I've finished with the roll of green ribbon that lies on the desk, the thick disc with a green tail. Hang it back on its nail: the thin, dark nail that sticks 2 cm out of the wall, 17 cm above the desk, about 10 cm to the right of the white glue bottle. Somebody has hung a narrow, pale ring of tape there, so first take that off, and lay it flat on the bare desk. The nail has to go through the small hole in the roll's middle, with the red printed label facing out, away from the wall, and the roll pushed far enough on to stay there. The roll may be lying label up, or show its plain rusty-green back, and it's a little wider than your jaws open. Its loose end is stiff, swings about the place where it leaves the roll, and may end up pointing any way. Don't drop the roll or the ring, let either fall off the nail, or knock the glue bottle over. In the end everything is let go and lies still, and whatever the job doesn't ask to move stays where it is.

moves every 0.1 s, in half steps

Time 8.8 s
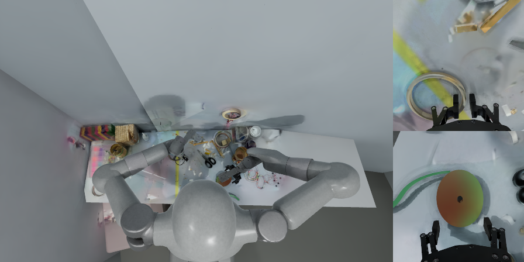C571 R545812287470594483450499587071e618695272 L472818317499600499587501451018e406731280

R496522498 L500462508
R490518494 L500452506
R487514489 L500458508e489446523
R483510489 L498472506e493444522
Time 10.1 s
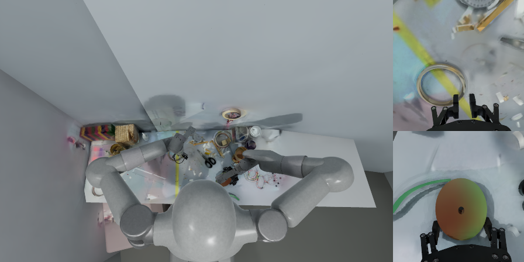C571 R542816285470594483450499586071e615697276 L472809317499600500587501451018e404722284

R502500500500500500460
R502500500500500500460
R500502500500500500460
R500502500500500500460
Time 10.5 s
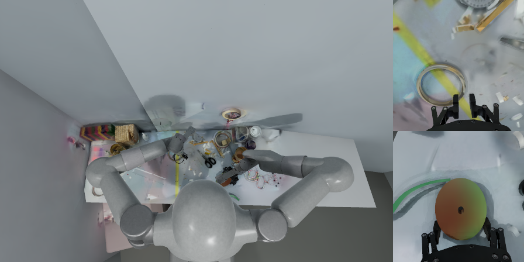C571 R542816285470594483450499586068e615696276 L472809317499600500587501451018e404722284

R500500500500500500460
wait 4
R500474500 L506488492497496486506
R500446500 L511476481495492472506
R488424507506494510490 L509462470494486458514
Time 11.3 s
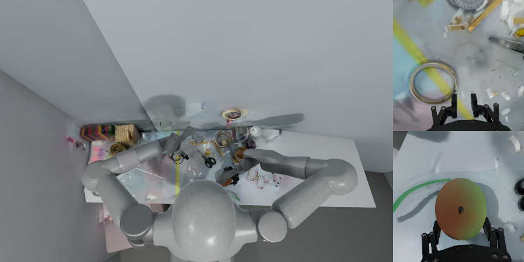C571 R541809285470594483448499586068e617694273 L475805315514599498588487454025e398721279

R479416513513486521490 L516454459490482448510e425482423
R467416517521480533490 L514448457490480444517e428480413
R461418520526476539490 L514448459490480444511
R459420518526474541490e525490439 L514450455488480444517
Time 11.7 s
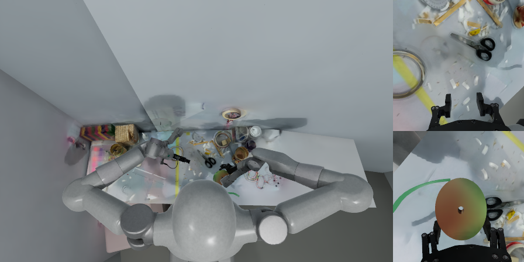C571 R534793287450586489438474574068e624691261 L481793306554584495579448468044e385717262

R459424520528474541490e520494449 L514450455488480444512
R459426522528474541490 L512450455490480444517
R457428518526474541490 L512452453488480444512
R459432520526474541490 L514454451488482444515
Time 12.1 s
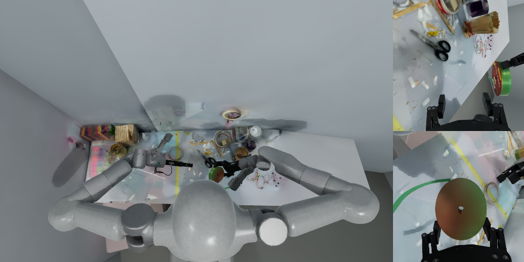C571 R525778291428569492438442553068e626691254 L485780298585553499553417482063e378714247

R459436518526472541490 L514456451488482444510
R461442514526472539490 L514456449486482445506
R460446512526472539490 L516456449486482445500
R458448512524472539490 L516456451486482447500
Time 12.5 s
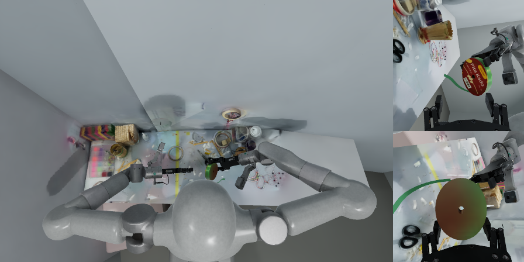C571 R517766294413548488451417527068e625691258 L489768290599514509514401494070e377713240

R458450510524470539490e475496561 L516458449486482447500
R462458508522472535490e471496561 L516462455488486450500e509538484
R466466507519476529490 L516468459488488456500e511544483
R474474505513484521490 L511478473491490470500
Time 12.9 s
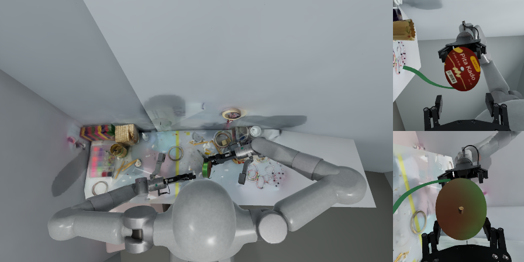C571 R510757296407530478468405506068e620692268 L492759283597483519483401500070e378719238

R482484503507488516490 L507488480493494480500
R492492500504494508490e487492521 L502496490498496490500
R496498498e491488512 L502504494
L500504498
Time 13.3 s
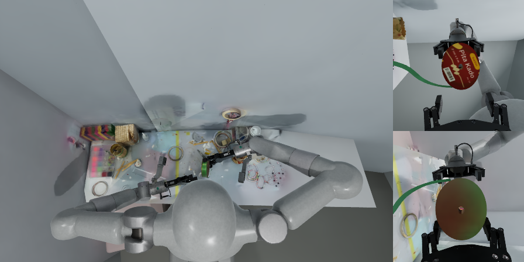C571 R508756297406525475474403501068e618691272 L493757281594475522474403502070e379722237

L500504498
L500504498
L500504498
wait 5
L520494499498502500500
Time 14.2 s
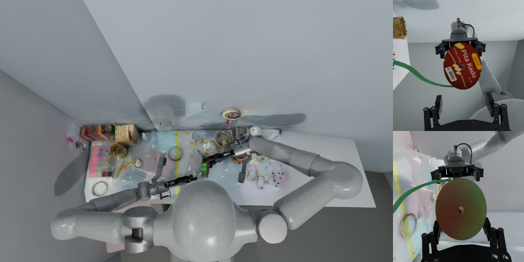C571 R508755297406525475474403501068e618691272 L493758280594475522474403502070e379722237

L538488500
L542480502
L538480504
L532484505
